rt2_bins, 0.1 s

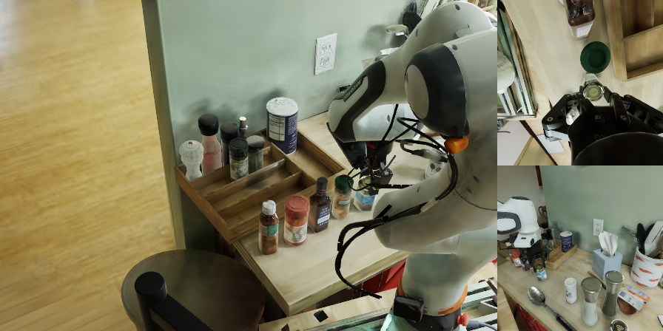R 329 -31 75, 1 -1 -100, 100 0 1, 51. Camera -539 495 984, 73 -19 -66, -26 -97 -1

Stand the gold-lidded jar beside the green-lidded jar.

0 128 128 128 128 128 128 29
